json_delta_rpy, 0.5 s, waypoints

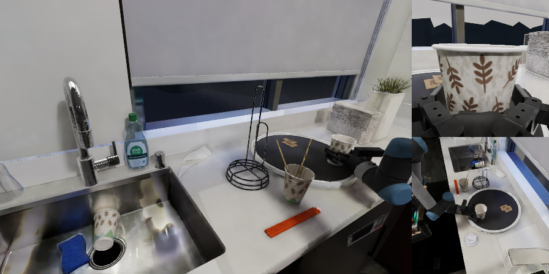R 615 -262 78, 94 -35 0, -35 -94 0, 85. Camera 129 555 457, 84 -35 -41, -37 -93 3

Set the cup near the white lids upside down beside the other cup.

{"arm": {"position": {"x": 0.2, "y": -0.1, "z": -0.4}, "grip": 0.81}}
